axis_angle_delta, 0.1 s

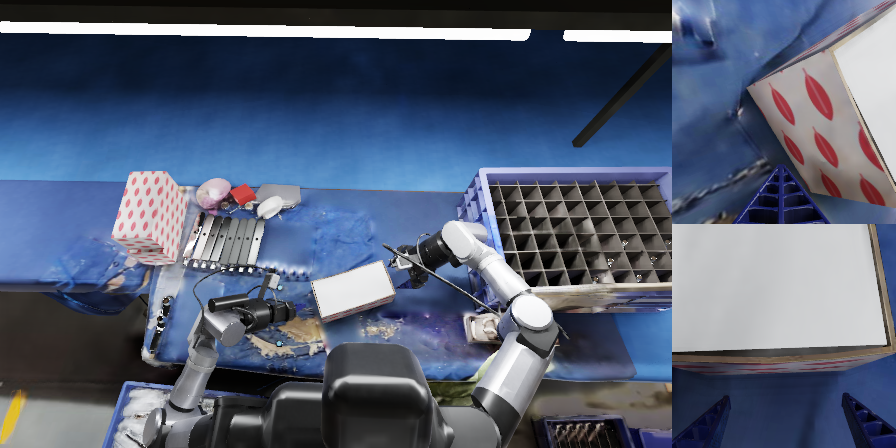R 421 -140 53, -20 59 -79, 95 32 0, 73. L 321 145 51, 38 -66 -65, -25 -75 61, 0. Camera 77 27 1132, 44 2 -90, 3 -100 -1

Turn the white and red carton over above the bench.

right position: -0.2 0.1 0.2; rotation: 0.49 0.54 0.69 0.1; gripper: 7.2
left position: 0.1 -0.6 0.1; rotation: 0.38 -0.91 0.15 0.1
